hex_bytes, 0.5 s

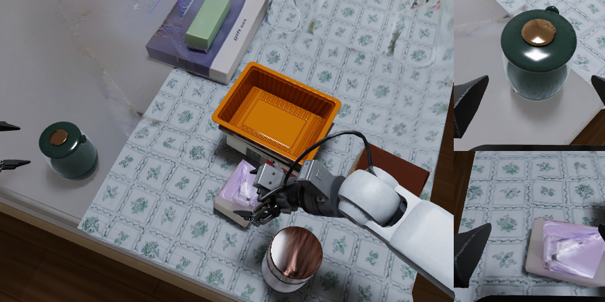R 34 825 311, -69 66 29, 38 0 92, 98. L -475 828 430, 67 66 34, 45 1 -90, 98. Camera 1010, 0 89 45, 100 0 0

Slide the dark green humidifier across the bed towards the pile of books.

8057F081D8298097E70007B67F48117C57F9820005
